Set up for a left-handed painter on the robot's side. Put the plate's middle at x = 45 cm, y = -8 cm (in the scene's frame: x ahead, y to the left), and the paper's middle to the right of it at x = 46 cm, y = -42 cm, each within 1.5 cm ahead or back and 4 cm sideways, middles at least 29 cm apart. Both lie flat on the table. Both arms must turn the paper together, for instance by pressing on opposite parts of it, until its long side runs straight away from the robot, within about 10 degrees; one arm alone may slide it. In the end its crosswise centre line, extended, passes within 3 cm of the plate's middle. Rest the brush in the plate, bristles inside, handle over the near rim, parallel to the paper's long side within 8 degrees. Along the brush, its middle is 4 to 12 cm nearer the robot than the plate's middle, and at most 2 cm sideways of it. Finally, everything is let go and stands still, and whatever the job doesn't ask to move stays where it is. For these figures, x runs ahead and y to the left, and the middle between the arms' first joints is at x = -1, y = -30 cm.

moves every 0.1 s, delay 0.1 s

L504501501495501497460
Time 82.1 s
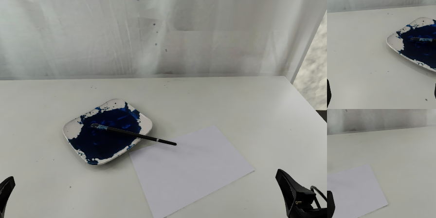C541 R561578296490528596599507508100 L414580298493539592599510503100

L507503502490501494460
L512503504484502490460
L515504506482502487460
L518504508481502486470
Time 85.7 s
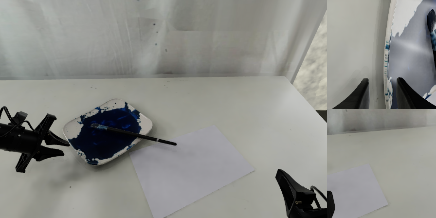C541 R561578296490528596599507508100 L426612340555577533556437554024

L501500502
L502500502
L502500502
L501500502
L501500502
L501500502
L502500502
L502500502
L501500501
hold
L506504505501501499500
L510507508
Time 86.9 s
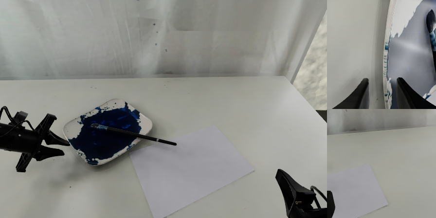C541 R561578296490528596599507508100 L426612341555577533556437553024

L512508509
L509505507
L507505506
L506506506
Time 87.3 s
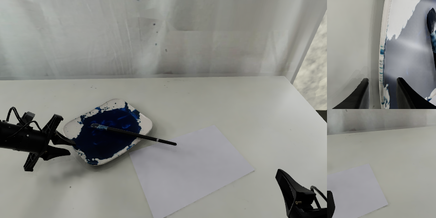C541 R561578296490528596599507508100 L429614343556576533556436553024

L506507505
L506507505
L504504504
L504504504
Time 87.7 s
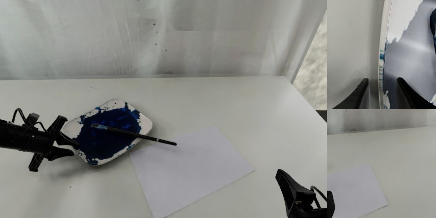C541 R561578296490528596599507508100 L430617344555576533556436553024

L504504504
L504504503
L503502503
L501501502501500499475
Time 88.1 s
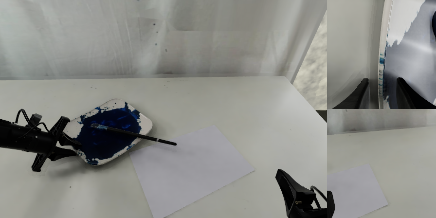C541 R561578296490528596599507508100 L431618344555576533556436553024

L501500501501500499475
L500502499500499499485
L500502498499499499485
L500503498498499499485
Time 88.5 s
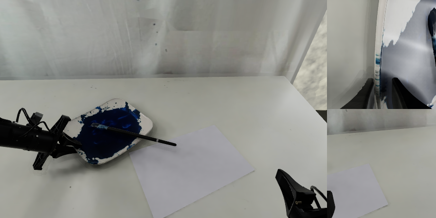C541 R561578296490528596599507508100 L432617345556576534557435551015

L500503498
L500503498
L500503498
L500503498
L500502498
L500502498
L500502498
L500502498
L500502498
L500502498
L500502499
L500502499
L500502499
L495501499
L490500499
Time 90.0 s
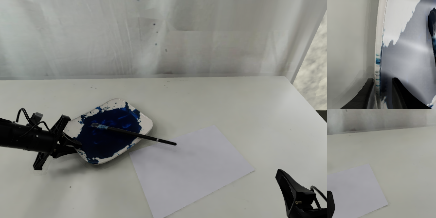C541 R561578296490528596599507508100 L432617345557575534556435551015

L479500499
L472500500
L474501500
L476502501499497501490
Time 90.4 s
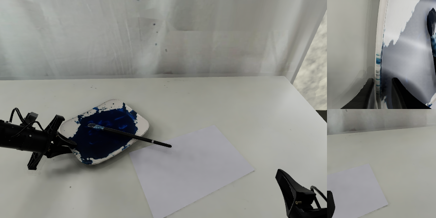C541 R561578296490528596599507508100 L427616345558575532556434550015

L478502501499497501490
L478502501499497501490
L479502501499497502490
L481502501499497502490
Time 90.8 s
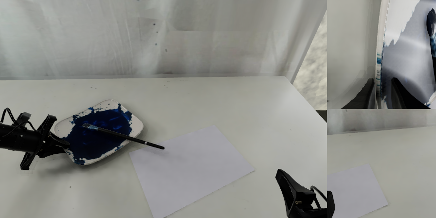C541 R561578296490528596599507508100 L422616345559574532556434550014

L485503501499496502490
L486503502499496502490
L485503502499496502490
L482503502499497502490
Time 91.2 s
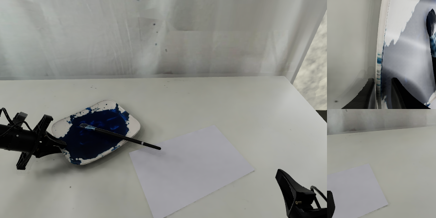C541 R561578296490528596599507508100 L421616345559574532556434550014

L482503501499496502490
L485503501499496502490
L488503501499496502490
L490503501499496502490
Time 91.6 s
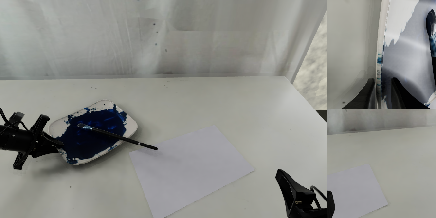C541 R561578296490528596599507508100 L419616345559574532556434549014

L491504501499496502490
L491504501499496502490
L491504501499496502490
L490503501499496502490
L491504501499496502490
L491503501499497502490
L492503501499497502490
L492503501499497502490
L492503501499497502490
L492503501499497502490
L492503501499497502490
L492503501499497502490
L492503501499497502490
L493503501499497501490
L495503501
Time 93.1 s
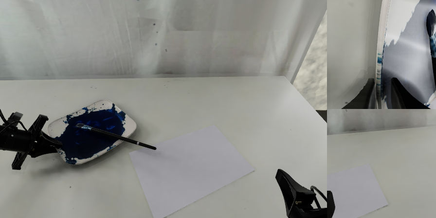C541 R561578296490528596599507508100 L417616345558574533556434550014

L496503501
L497503501
L497503501
L498503501
L498502501
L498502501
L498502501
L498502501
L498502501
L498502501
L498502501
L499502500
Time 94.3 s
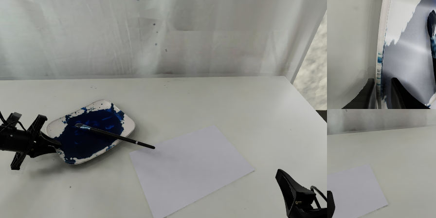C541 R561578296490528596599507508100 L417616345558575533556434551014

hold
hold
hold
hold
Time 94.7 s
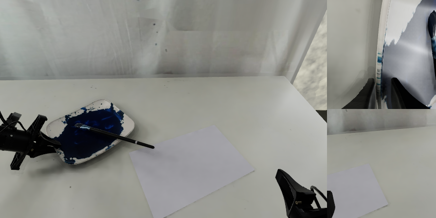C541 R561578296490528596599507508100 L416616345557575533556435551014

hold
L501500500500500500516
L501500500500500500516
L502499499500501500513
L507496498502505499500
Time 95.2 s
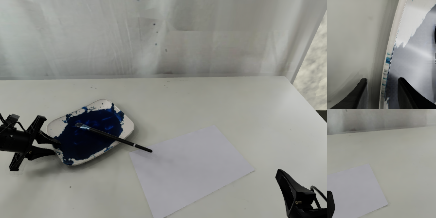C541 R561578296490528596599507508100 L414618346555576535552436557028

L507496498503507500500
L507496497503507500500
L507495497504507500500
L507494497504507500500
L503486494503507500500
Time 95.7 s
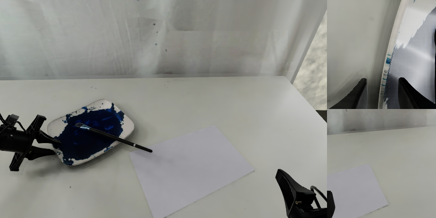C541 R561578296490528596599507508100 L414618346555576535552437558028

L500479491503508500500
L503468488501509500505
L510458488499510498505
L532463493493512497500
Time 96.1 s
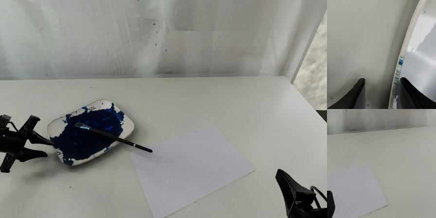C541 R561578296490528596599507508100 L409615344550580533553441562033

L548472497488513496500
L548480497490513497500
L551484495488512498500
L554486494486511500500
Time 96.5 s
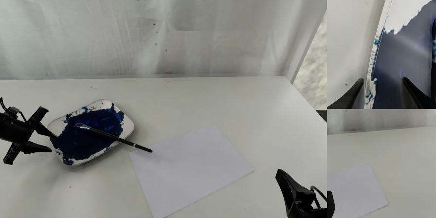C541 R561578296490528596599507508100 L417612345550584521553451569033

L546486493489510500500
L549488491487509502500
L551489490486508505500
L544489490488508504500
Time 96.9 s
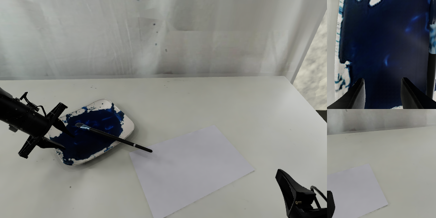C541 R561578296490528596599507508100 L429612346544589510555464576033

L547489488488507506500
L548489488488505508500
L543488488489504508500
L545487487491503509500
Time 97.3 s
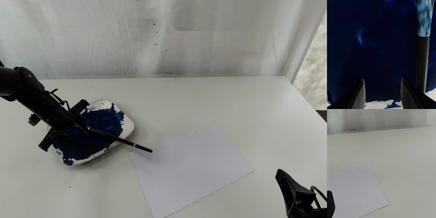C541 R561578296490528596599507508100 L441611347535594503554477581033

L545486486492502511500
L542486487493501511500
L544485486495500511500
L543484485497499510500
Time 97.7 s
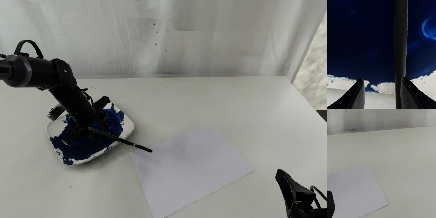C541 R561578296490528596599507508100 L454610348524597503549485586033

L541483485498498510500
L529485485498501508500
L523486484498502507500
L519487484498503507500
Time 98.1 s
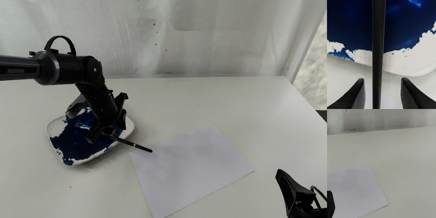C541 R561578296490528596599507508100 L465607348517598508542486590033

L519487485498503506500
L517487484498504506500
L513488484498505506500
L510489484497505506500
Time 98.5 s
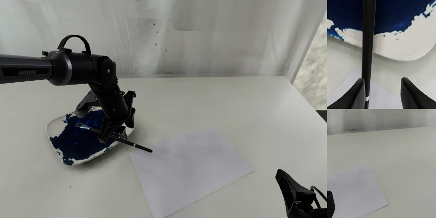C541 R561578296490528596599507508100 L471606348514598512538484591033

L506490485497506505500
L505493485496506505500
L504496485496507505500
L504498486497507505500
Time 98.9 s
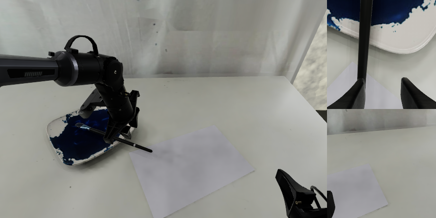C541 R561578296490528596599507508100 L472606348512598513535484592033

L504497486497507505500
L502495486496507504500
L501494487497508504500
L501492487497508504500
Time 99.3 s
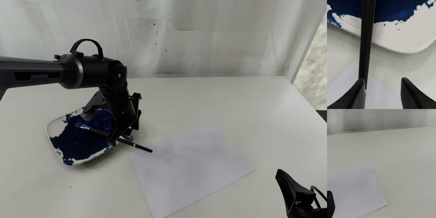C541 R561578296490528596599507508100 L473608347511599512535485592033

L501492487497508504500
L500492487496508504500
L500492487496508504500
L500492487496508504500
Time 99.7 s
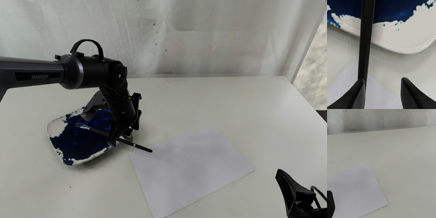C541 R561578296490528596599507508100 L473608348511599513535484592033

L501491486497508504500
L501491486497508503500
L500491486496508503500
L500491486496508504500
L500491486496508504500
L500491486496508504500
L500493483496510504500
L499495481497512504500
L499497479497514503500
L499497478497515503500
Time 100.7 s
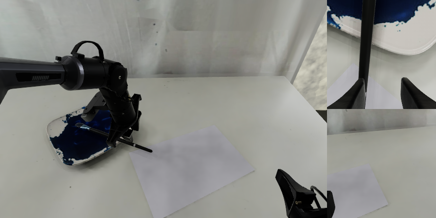C541 R561578296490528596599507508100 L473610347510599512537485592033

L500494480497515503500
L501491482497512503500
L502489484497510502500
L502488484497509502500
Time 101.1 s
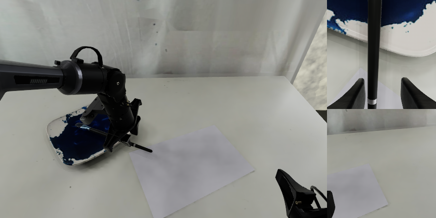C541 R561578296490528596599507508100 L472611346511599512541485590033

L502488485497509502500
L502488485497509503500
L502489485497509503500
L502489485497509503500
L501488485497509503500
L501489485497508503500
L501489485497508503500
L501489485497508503500
L501488486497509503500
L501488486497509503500
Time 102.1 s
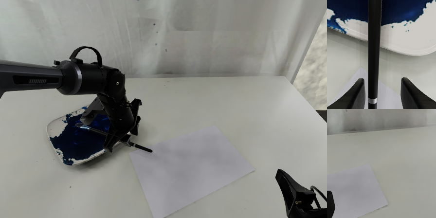C541 R561578296490528596599507508100 L472610345511599513542484589033

L500491487497508502500
L499493487497506502500
L499493487496506503500
L499494487496505503500
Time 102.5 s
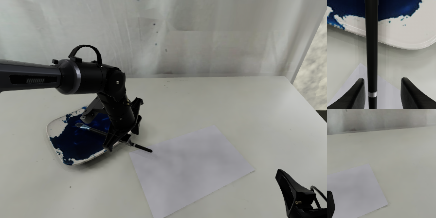C541 R561578296490528596599507508100 L473609345512599513544483588033

L499494488496505503500
L500493489497505502500
L499493489497505502500
L499493489497505502500
L499494488496505503500
L499494488496505503500
L499494488496505503500
L499494489496505502500
L500493489497505502500
L500493489497505502500
L500500487496506503500
L500505485495507504500
L500509485494507504500
L500508486494506504500
L500508487495506503500
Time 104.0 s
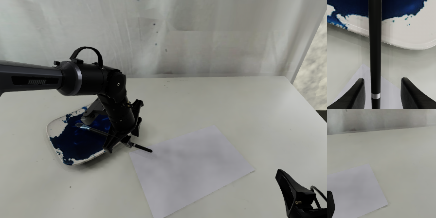C541 R561578296490528596599507508100 L473612344511599511545485588033

L500506489496506503500
L500507490496506502500
L500507490496506502500
L500507489496505503500
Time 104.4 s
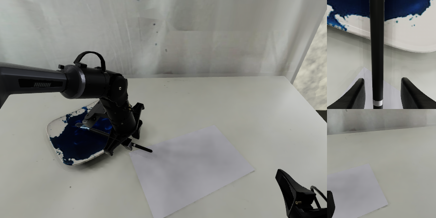C541 R561578296490528596599507508100 L473614344511599511546486588033

L501507489496505503500
L500504489496505503500
L500502489496505503500
L499500489496505503466
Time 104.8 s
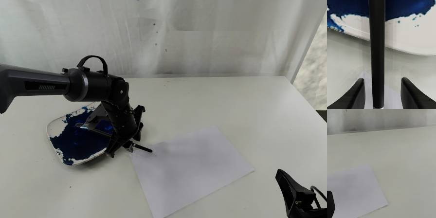C541 R561578296490528596599507508100 L473616344511599510546486588033

L499499489496505503466
L499499489496505502481
L499499489497505502491
L499499489497505503491
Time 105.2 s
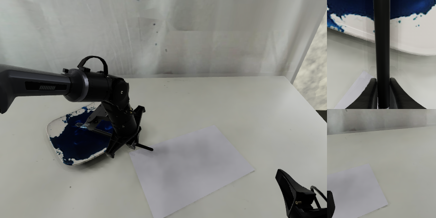C541 R561578296490528596599507508100 L473616344511599510546486588010

L500499489496505503491
L499499489496505503491
L499499489496505503491
L499498489496505503491
L499499489496505503491
L499499489496505503491
L499499489496505503491
L499499489496505503491
L499499489496505503491
L499498490497505502491
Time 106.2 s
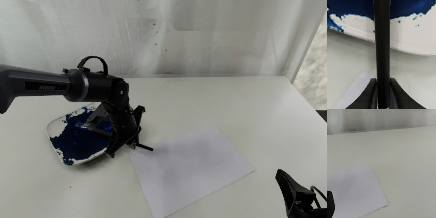C541 R561578296490528596599507508100 L473616344510599510547486587010

L499498491497503502491
L499499494498502501491
L499498495
L499498496
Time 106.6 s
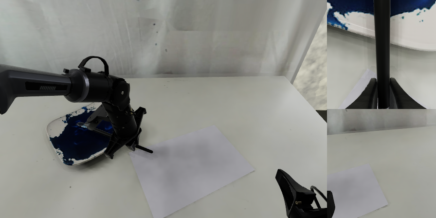C541 R561578296490528596599507508100 L473616343509599509550488586010

L500498496
L499498496
L499498496
L499498496
L499498496
L499498496
L500498497
L500498498
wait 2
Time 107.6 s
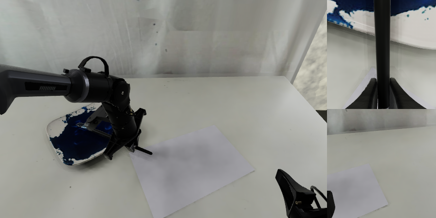C541 R561578296490528596599507508100 L473616341509599507550489586010

L501498501
L501498501
hold
L501498501
L500498501
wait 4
L499491498501502499491
L497483494502504499491
L490484486502512499491
L484489479501518500491
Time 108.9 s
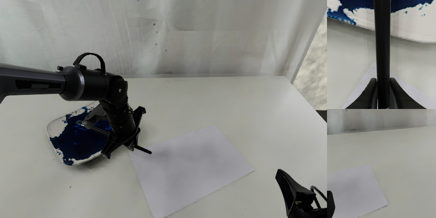C541 R561578296490528596599507508100 L472612339510599508554487583009

L478495477501522500491
L476497479501522500491
L475497483502522500491
L474498484502522500491
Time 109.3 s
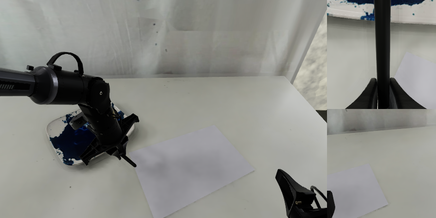C541 R561578296490528596599507508100 L465610330511599503574490567009

L473499486502523500491
L472499488503523499491
L470500490503523499491
L469500492503523499491
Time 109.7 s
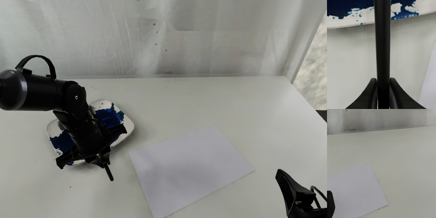C541 R561578296490528596599507508100 L456610323512599500588489546009

L469501494502523500491
L469502496502522500491
L478502498502516500491
L480502499501514500491
